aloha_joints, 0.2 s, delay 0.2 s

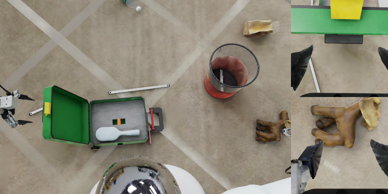R joints 20 9 -118 54 106 -16 -32, 258 -721 148, 25 6 -97, -22 -97 -12, 67. L joints -58 -21 119 -68 -55 -25 75, 419 418 378, -1 -62 -78, -100 1 1, 92. Camera 99 -10 1425, 30 -3 -95, -10 -99 0
[-1.017, -0.359, 2.069, -1.188, -0.967, -0.435, 1.304, 0.99, 0.342, 0.165, -2.054, 0.946, 1.842, -0.283, -0.563, 0.72]

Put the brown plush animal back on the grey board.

[-1.017, -0.359, 2.069, -1.188, -0.967, -0.435, 1.304, 1.00, -0.162, 0.504, -1.998, 0.528, 2.173, -0.164, -0.727, 0.73]
